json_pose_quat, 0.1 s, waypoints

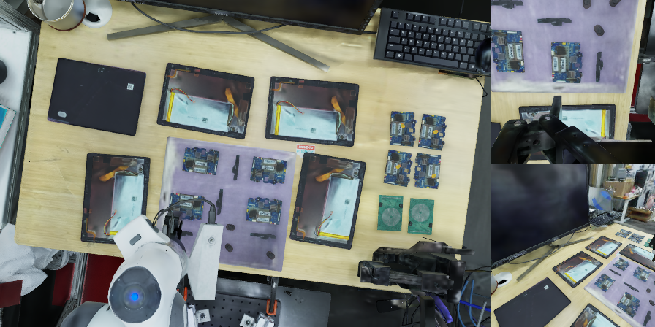R 329 122 231, 0 0 -100, -100 -1 0, 84. Camera 522 1 1103, -1 0 -100, 13 -99 0
{"arm": {"position": [0.329, 0.122, 0.231], "rotation": [0.002, -0.712, 0.702, 0.000], "gripper": 0.084}}

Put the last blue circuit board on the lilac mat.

{"arm": {"position": [0.328, 0.120, 0.233], "rotation": [0.001, -0.714, 0.700, 0.000]}}
